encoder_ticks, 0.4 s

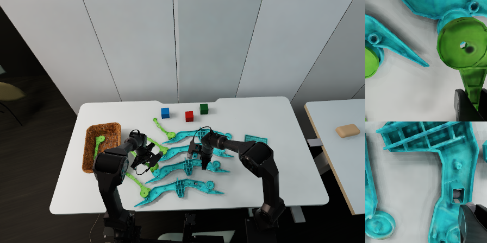R joints 35 117 -72 -3 48 -35, 297 -81 53, 0 1 -100, 96 -28 0, 9. L joints -13 108 -58 2 48 110, 296 238 72, -5 5 -100, -80 59 7, 14. Camera -147 49 1095, 56 -2 -83, -6 -100 -2
2444,3383,1230,2012,2594,1654,9,1898,3278,1387,2071,2595,3304,14

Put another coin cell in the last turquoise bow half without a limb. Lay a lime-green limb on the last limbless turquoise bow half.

2456,3398,1241,2005,2573,1655,0,1897,3303,1406,2074,2556,3306,0
